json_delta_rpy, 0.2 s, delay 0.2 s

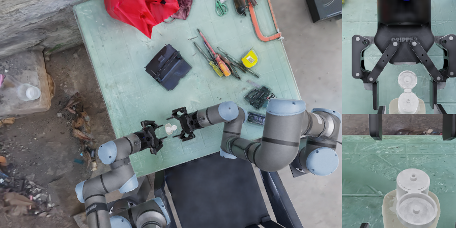R 316 102 51, 1 82 -58, 100 -1 0, 79. L 315 138 136, -1 -65 -76, -100 1 0, 48. Camera 382 38 1694, -1 3 -100, -32 -95 -2

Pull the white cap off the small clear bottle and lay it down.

{"right": {"position": {"x": 0.3, "y": 2.4, "z": -1.3}, "grip": 0.89}}
